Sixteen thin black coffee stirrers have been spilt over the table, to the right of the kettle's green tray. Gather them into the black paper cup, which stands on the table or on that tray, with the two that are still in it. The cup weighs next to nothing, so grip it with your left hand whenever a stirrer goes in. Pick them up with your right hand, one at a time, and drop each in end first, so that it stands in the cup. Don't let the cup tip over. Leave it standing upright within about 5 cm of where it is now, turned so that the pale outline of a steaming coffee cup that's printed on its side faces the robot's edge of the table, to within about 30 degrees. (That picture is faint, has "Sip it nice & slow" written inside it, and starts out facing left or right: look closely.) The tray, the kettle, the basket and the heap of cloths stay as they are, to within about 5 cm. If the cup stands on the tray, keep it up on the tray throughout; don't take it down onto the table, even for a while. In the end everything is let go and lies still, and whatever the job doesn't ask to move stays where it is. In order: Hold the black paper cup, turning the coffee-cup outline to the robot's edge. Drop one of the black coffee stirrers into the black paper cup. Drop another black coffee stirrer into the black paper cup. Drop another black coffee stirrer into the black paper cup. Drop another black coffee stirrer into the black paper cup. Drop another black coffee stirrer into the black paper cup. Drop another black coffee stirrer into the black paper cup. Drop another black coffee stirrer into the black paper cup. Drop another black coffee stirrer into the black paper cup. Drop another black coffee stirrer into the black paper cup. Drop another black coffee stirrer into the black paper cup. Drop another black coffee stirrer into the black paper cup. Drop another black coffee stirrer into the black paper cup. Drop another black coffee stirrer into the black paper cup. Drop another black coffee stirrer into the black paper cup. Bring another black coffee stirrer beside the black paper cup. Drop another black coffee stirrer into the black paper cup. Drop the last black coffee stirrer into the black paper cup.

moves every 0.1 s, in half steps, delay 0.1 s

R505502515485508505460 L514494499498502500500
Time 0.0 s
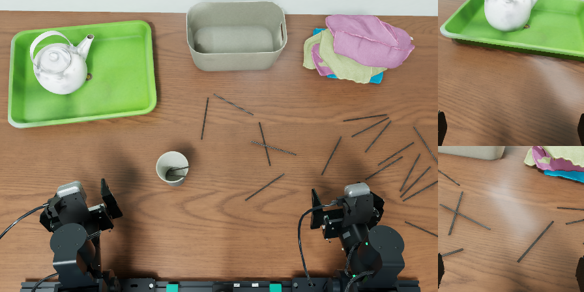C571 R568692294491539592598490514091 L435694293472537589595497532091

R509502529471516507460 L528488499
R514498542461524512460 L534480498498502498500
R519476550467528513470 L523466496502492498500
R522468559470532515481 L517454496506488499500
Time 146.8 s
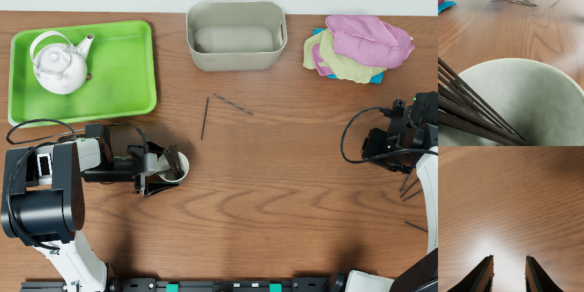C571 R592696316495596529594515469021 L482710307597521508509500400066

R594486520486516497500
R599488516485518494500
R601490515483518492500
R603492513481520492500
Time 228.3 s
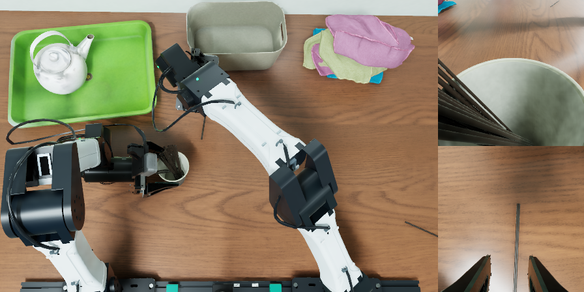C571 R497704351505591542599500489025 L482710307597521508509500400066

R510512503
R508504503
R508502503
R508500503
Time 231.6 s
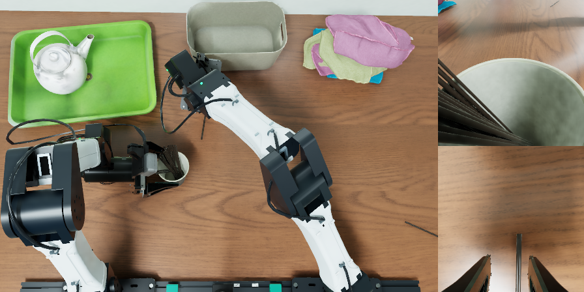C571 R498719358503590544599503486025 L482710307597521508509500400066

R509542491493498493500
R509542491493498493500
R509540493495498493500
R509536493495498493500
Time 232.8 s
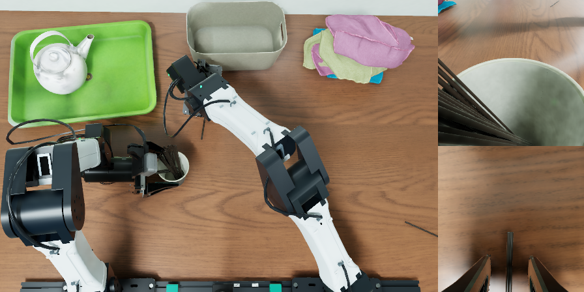C571 R499724357505591541599500487025 L482710307597521508509500400066

R498504498
R500504498
R500504496
R500504496
R500506496
R500506496
R500504496
R500504496
R500504496
R500504496
R500504496
R500504496
R500504496
R500504496498500498475
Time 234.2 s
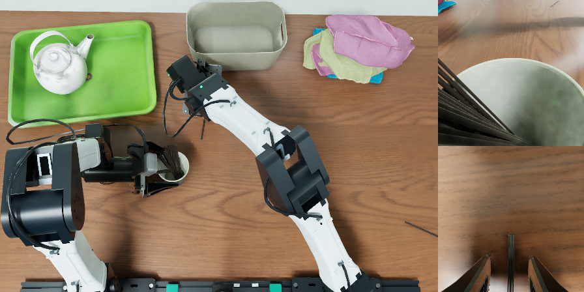C571 R499724358505591542599501487025 L482710307597521508509500400066

R500504496498500498475
R502504496498500498492
R504504496
R504504496
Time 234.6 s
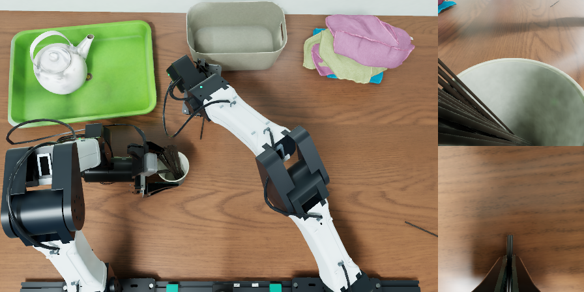C571 R499724358504591542599501488002 L482710307597521508509500400066

R504504496
R504504496
R504506496
R502504496
R502504496
R502504496
R502504498
R502504498
R502504498
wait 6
R500480500
R500460500502500500498
R498418504516494504498
R491380509529486511498
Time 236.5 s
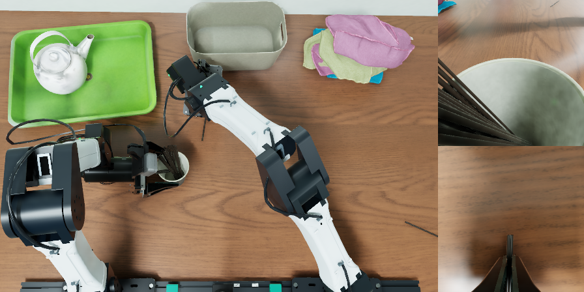C571 R500724356506591541599499488002 L482710307597521508509500400066

R480350496543478515498
R473352507541482516498
R464334496544480519498
R450336481550476521498
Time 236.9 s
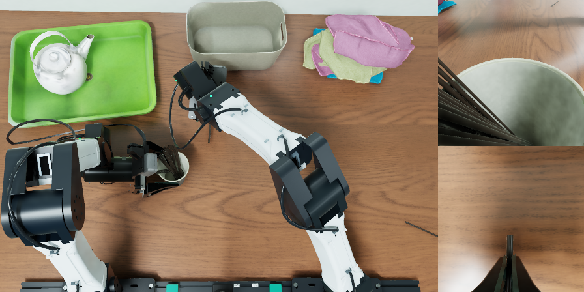C571 R502716354501586550600502495002 L482710307597521508509500400066

R458366480541480516498
R455358471543480516498
R453356465548478519498
R451346449554474520498
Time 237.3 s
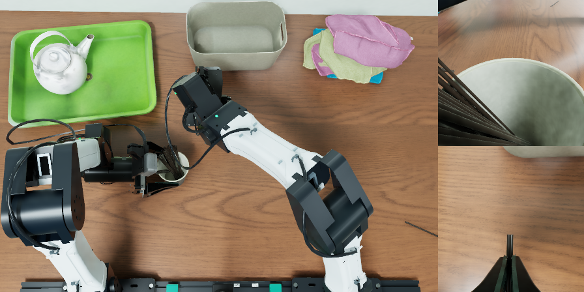C571 R497706349491577564600507506002 L482710307597521508509500400066

R457362465543480516498
R462372464541482516498
R462378462544482519498
R458378443548478519498
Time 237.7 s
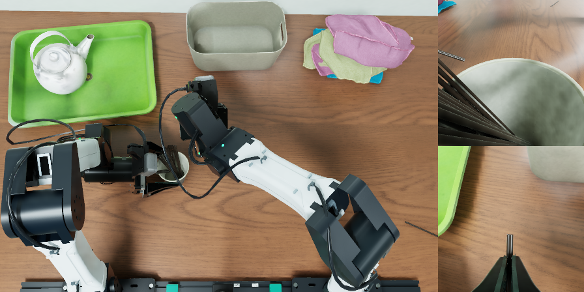C571 R493695341479563575598510519002 L482710307597521508509500400066

R450370437550476519498
R453372435552476520498
R456380435552476520498
R461392434552474518498
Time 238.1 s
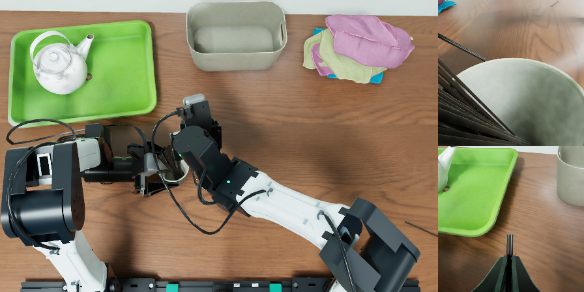C571 R486686331465542583593511534002 L482710307597521508509500400066

R463400434552474518498
R459408433552472518498
R453414431550468517498
R447426430548464519498
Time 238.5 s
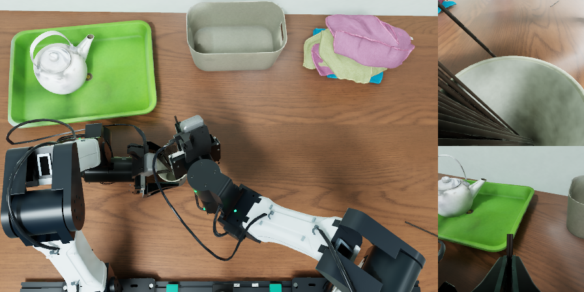C571 R484680323456517588590504544002 L482710307597521508509500400066

R441444431546460517498
R442474440531464509498
R443494446518468504498
R451510453510472505498
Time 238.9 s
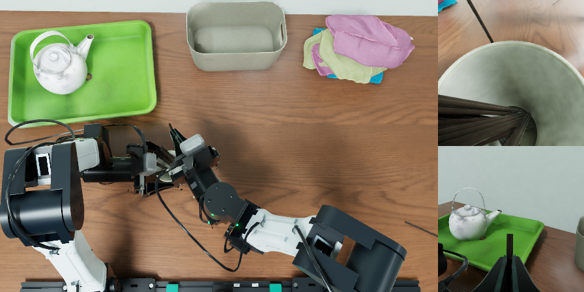C571 R482676317449496586586498551002 L481711308597521509509500400066

R456524457505474509498
R460542460501474508498
R462546462499474510498
R465522466501476512498
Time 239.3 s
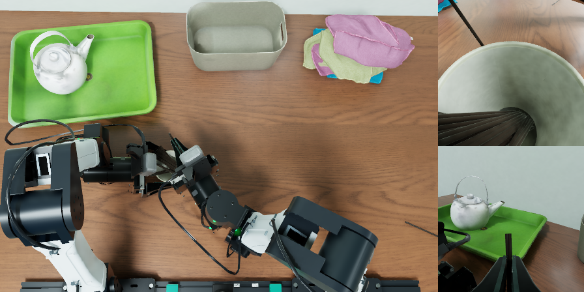C571 R482686316447495584584494553003 L481711308597521509509500400066

R467506468501478514498
R465486470500478516523
R462474474500478516523
R460468476501480514516
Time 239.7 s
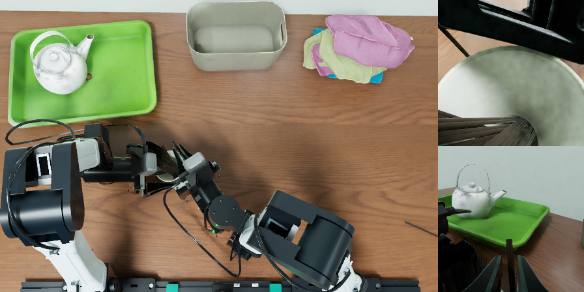C571 R483692314445496583583494555017 L482710308597521509509500400066

R468466483503484514500
R471464485503488514500
R471464485503488514500
R496466481492490501500
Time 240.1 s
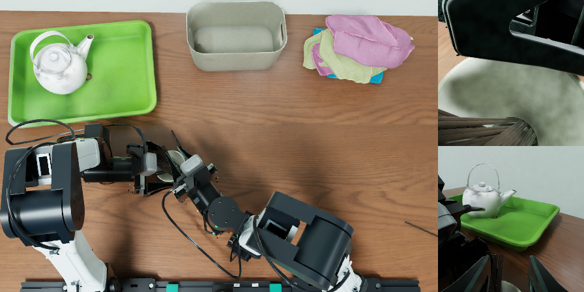C571 R481692312441496580580496559025 L482710308598520509509500400066

R524468482481492488500
R557458478477494486500
R575450480479496490500
R584454485481498492500
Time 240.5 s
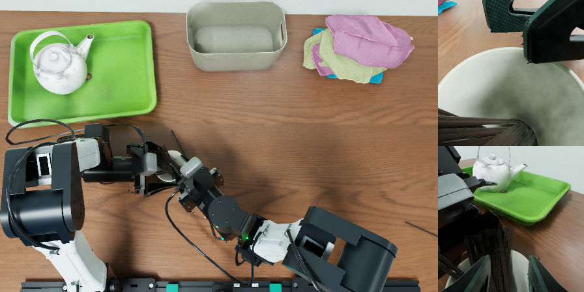C571 R485694307437517576576493564025 L482710308597520509509500400066

R586462489483498492500
R584466489485498492500
R582470488485496492500
R582472486487496493500
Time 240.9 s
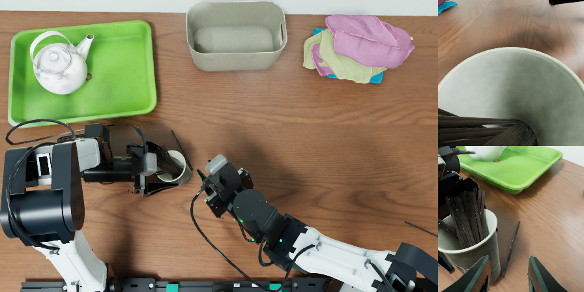C571 R500693304440536572575493566025 L482710308597520509509500400066

R578472488489496493500
R578476486491494491500
R578478488493494491500
R578478488495492489500
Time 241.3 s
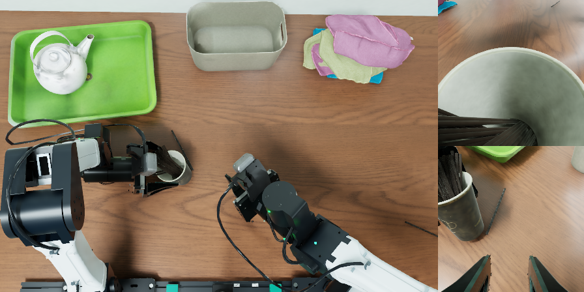C571 R515692301444550566575496566025 L482710308597520509509500400066

R576478488495490489500
R574476488495488489500
R567466493499488490500
R563454496503486492500
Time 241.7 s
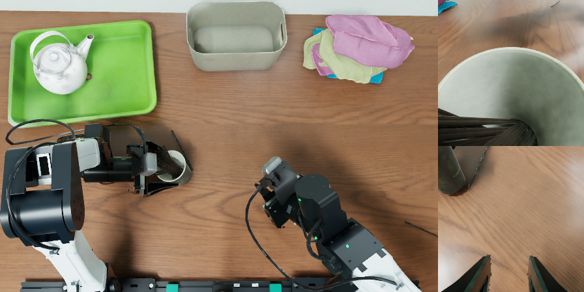C571 R531696297450564558575498566025 L482710308597520509509500400066

R564450499505484492500
R566454499507484491500
R566456499507480489500
R566458499507480487500
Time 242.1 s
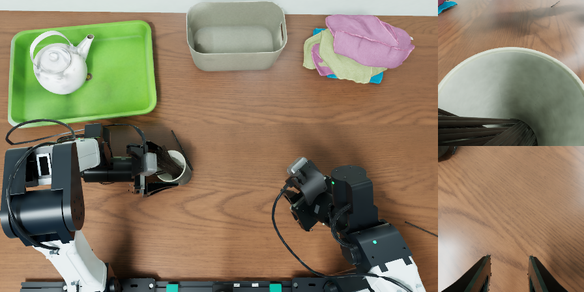C571 R545696294455573551575501566025 L482710308597520509509500400066

R568460503509478487500
R570464503510478485500
R574470504508478483500
R576470504508478481500
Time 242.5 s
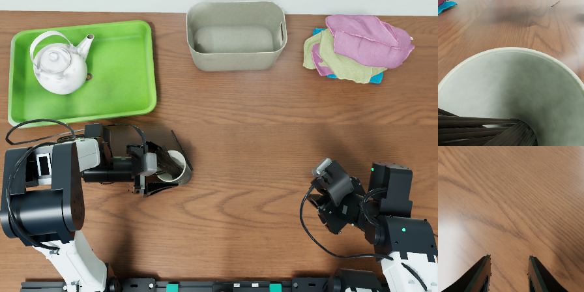C571 R558695291458580543574503567025 L482710308597520509509500400066

R582474505508478479500
R586476505506478479500
R588480503506478477500
R590482503505478474500
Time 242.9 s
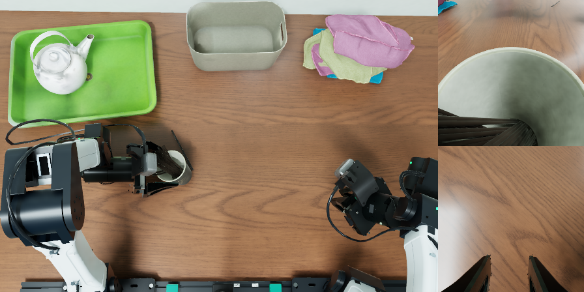C571 R571694289461585535572505569025 L482710308597520509509500400066

R595486498501480472500
R599488496499482470500
R601492492495484469500
R604494491491484467500
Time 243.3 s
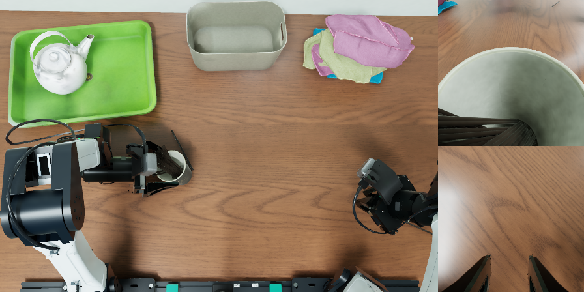C571 R584694288466590529569503572025 L482710308597520509509500400066

R604496489489484469500
R606496485485486466500
R607498481481486466500
R607498479479488466500
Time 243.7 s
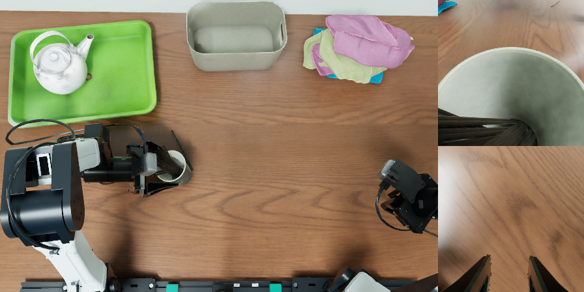C571 R598695287476595520566501575025 L482710308597520509509500400066

R607498477477488465500
R609498475476490463500
R609504475479490468500
R603506475483492472500
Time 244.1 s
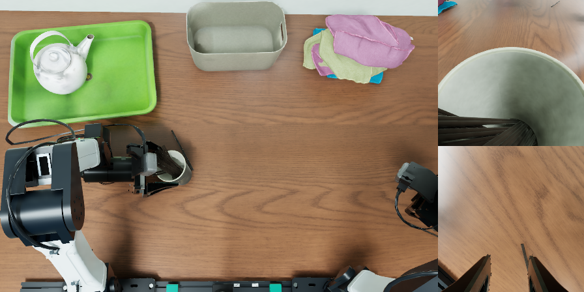C571 R612697284487599507563502577025 L482710308597520509509500400066

R591506477488492477500
R566498483494492483500
R546506487497494486500
R535512490499494488500
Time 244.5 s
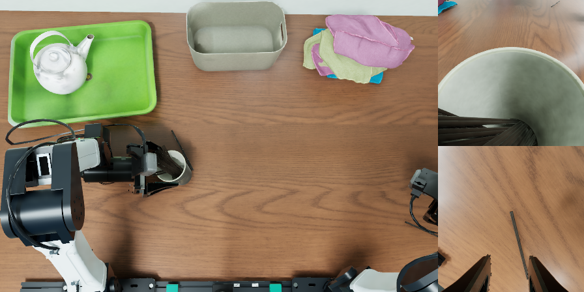C571 R622701281494600501562503578025 L482710308597520509509500400066

R526520487499496492500
R514524479496496498500
R510524481496496500500
R510520483
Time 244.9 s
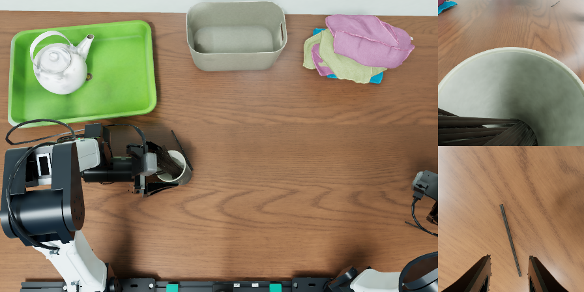C571 R625703281497600502562500579025 L482710308597520509509500400066

R508520485
R508520483
R508520483
R508514485
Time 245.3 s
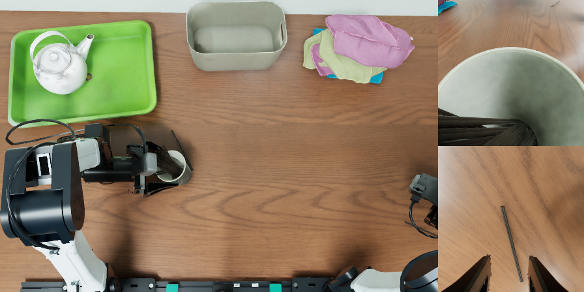C571 R625706280497600502561500579025 L482710308597520509509500400066

R507508487
R509504489
R509502489
R509502489
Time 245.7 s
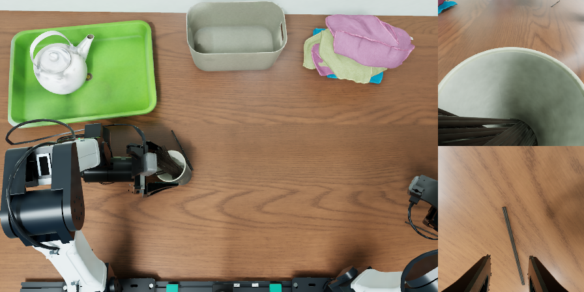C571 R625707279497600502561501579025 L482710308597521509509500400066

R507502491
R505502494
hold
hold
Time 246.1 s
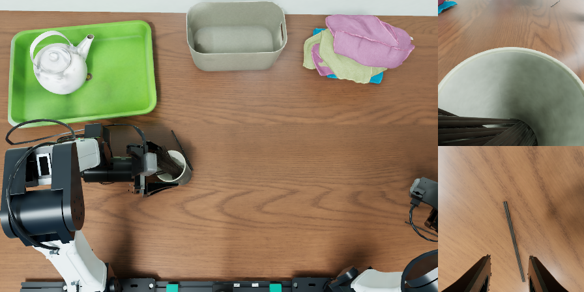C571 R626708278498600501560501580025 L482710308597521509509500400066

hold
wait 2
R500530496
R503554494498500498500
R497554490
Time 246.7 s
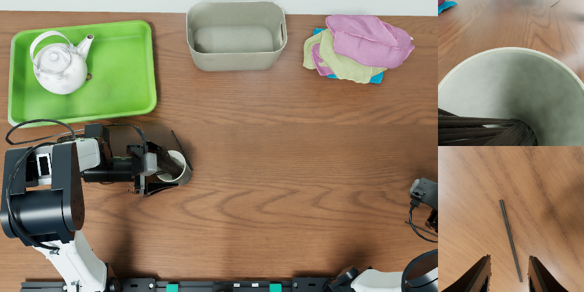C571 R627710278500600501560499580025 L482710308597521509509500400066

R495548491
R498540496
R498536498
R496530496
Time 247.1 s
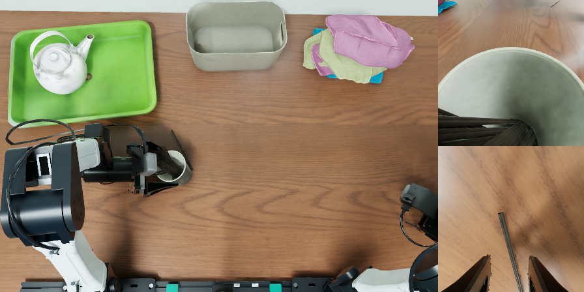C571 R626719277499600500560500580025 L482710308597521509509500400066

R498524498
R498520498
R498512500
R498512500500498502500
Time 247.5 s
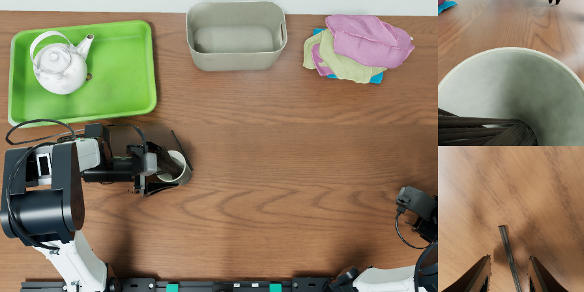C571 R626723277499600500560501580025 L482710308597521509509500400066

R500514500
R498514500
R494512497500500504500
R492514497497500506500
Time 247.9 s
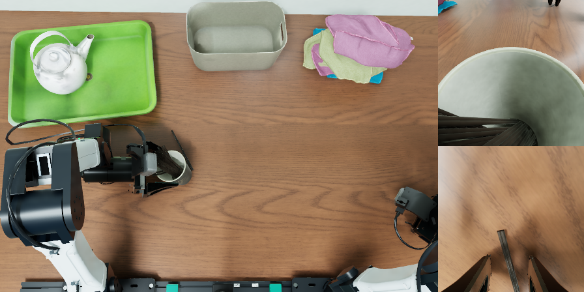C571 R626725277499600500560501580025 L482710308597521509509500400066

R492514497
R492516497
R492516497
R492516497
R492516497497500506475
R492516497497500506475
R490514497497500506491
R494512499
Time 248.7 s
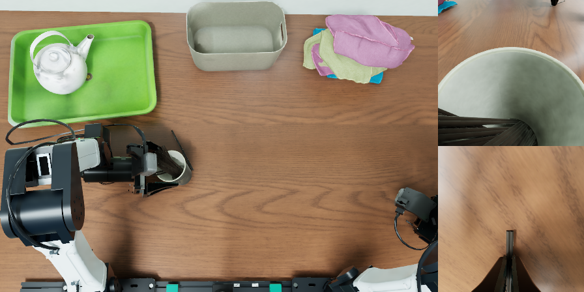C571 R626725277499600499560502580003 L482710308597521509509500400066

R494512499
R494512499
R494512499
R494512499
R494512499
R494512499
R494512499
R494512499
R494512499
R494512499
R494512499
R494512499
R494512499
R494512499
R494512499
R498488502502500502498
R502464504502500500498
R503424508513502509498
R512386517527506515498
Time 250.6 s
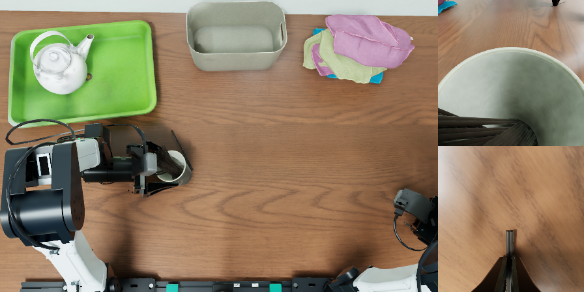C571 R624724275494600496560507580003 L482710308597521509509500400066

R492374539539506510498
R452386551541504510498
R424408550535504512498
R424424552531504511498
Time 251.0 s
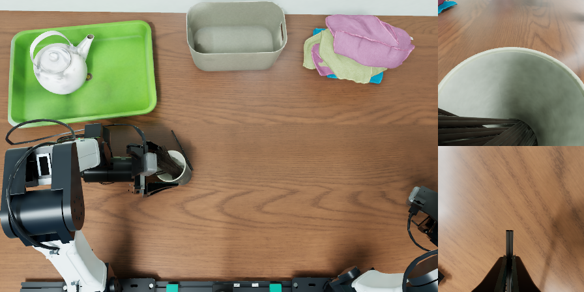C571 R619708275485599507563504578003 L482710308597521509509500400066

R423436548527506513498
R417444542525508515498
R410448537522508516498
R408450535520508516498
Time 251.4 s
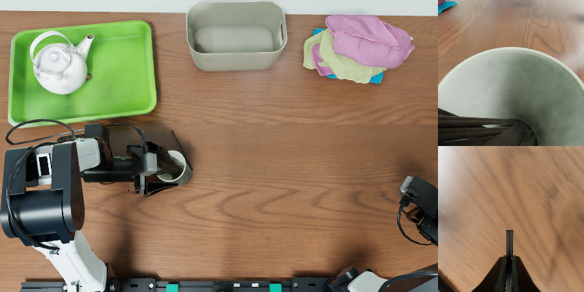C571 R608699280480596518563499578003 L482710308597521509509500400066

R406452534520510518498
R404454532518510518498
R402456530518510520498
R403458528516510520498
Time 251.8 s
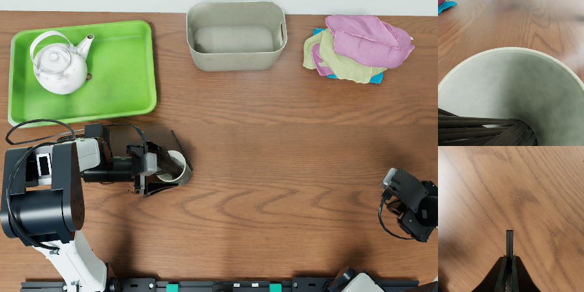C571 R595693284475593525563496577003 L482710308597521509509500400066

R401458526516512522498
R401460524514512522498
R401462524514512524498
R399464522512514523498
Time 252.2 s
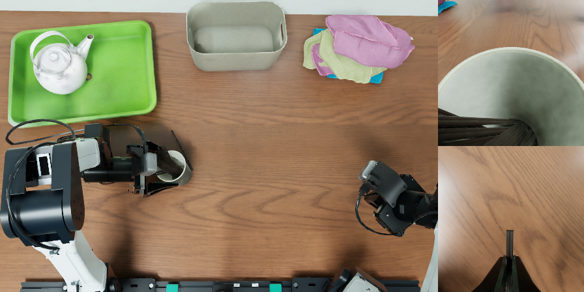C571 R581688287470590532564494577003 L482710308597521509509500400066

R401464522512514523498
R401464520509514525498
R404466518507516525498
R404468514505516525498
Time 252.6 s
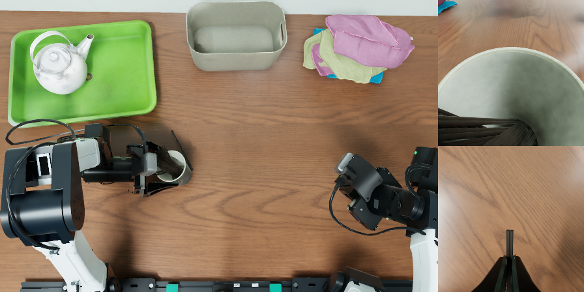C571 R567684292465585539564491576003 L482710308597521509509500400066

R406470512505516525498
R410474511504518523498
R415476509502518520498
R417478509500518520498
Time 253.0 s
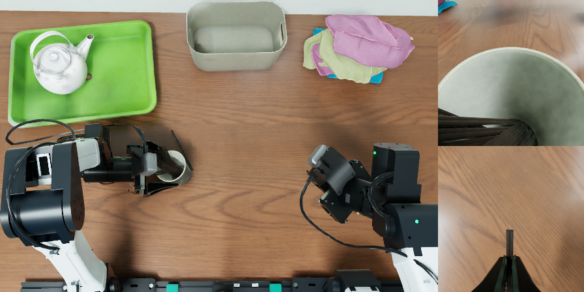C571 R551680295458579545565491575003 L482710308597521509509500400066

R420478512502518518498
R422480512502518518498
R422484512502518516498
R424486512502518516498
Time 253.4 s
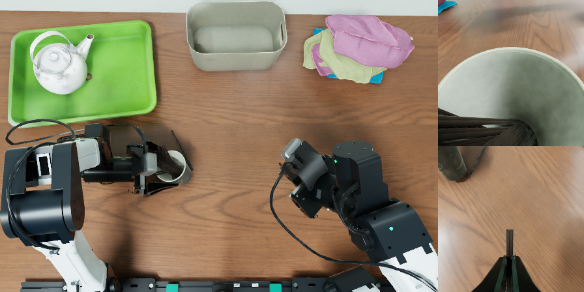C571 R537676298453572550567492574003 L482710308597521509509500400066

R424486514502518516498
R426486516504518517498
R424486516504516517498
R424484516507516515498
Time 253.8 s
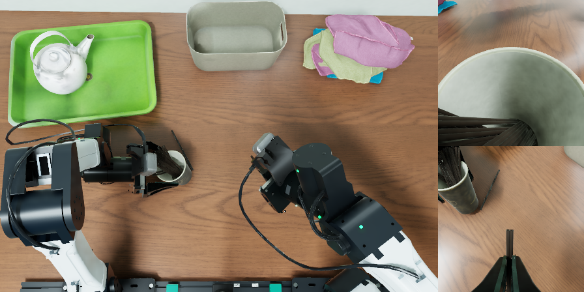C571 R522675301449566555569494572003 L482710308597521509509500400066

R424482516507514515498
R422476518510514517498
R419468522512514519498
R417464522514512522498
